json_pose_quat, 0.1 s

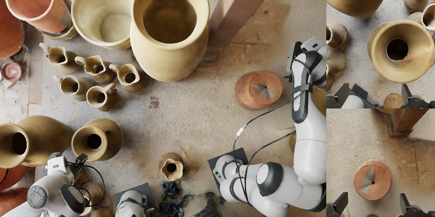R 427 -665 536, 8 11 -99, 85 -53 1, 89. L 332 377 548, 5 -4 -100, 62 -79 6, 90. Camera 410 -59 1612, 4 0 -100, -35 -94 -1
{"right": {"position": [0.427, -0.665, 0.536], "rotation": [0.026, -0.874, -0.482, -0.062], "gripper": 0.089}, "left": {"position": [0.332, 0.377, 0.548], "rotation": [0.027, 0.945, 0.327, 0.018], "gripper": 0.090}}

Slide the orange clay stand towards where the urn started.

{"right": {"position": [0.426, -0.703, 0.512], "rotation": [0.049, -0.848, -0.524, -0.054], "gripper": 0.090}, "left": {"position": [0.322, 0.383, 0.556], "rotation": [0.020, 0.942, 0.334, 0.016]}}
